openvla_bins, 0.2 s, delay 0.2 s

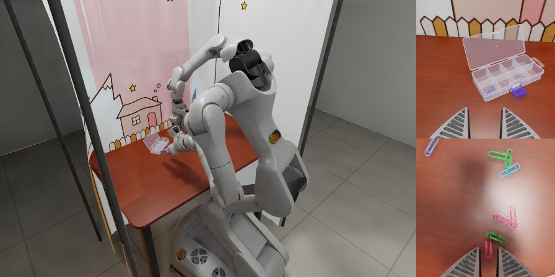R -174 -13 1606, 0 83 56, -59 45 -67, 19. L -234 65 1420, -57 20 80, 70 -40 59, 37. Base. Camera 923, 0 -83 -56

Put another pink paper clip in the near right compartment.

128 131 130 128 128 128 39 128 128 128 128 128 128 81 128 128 128
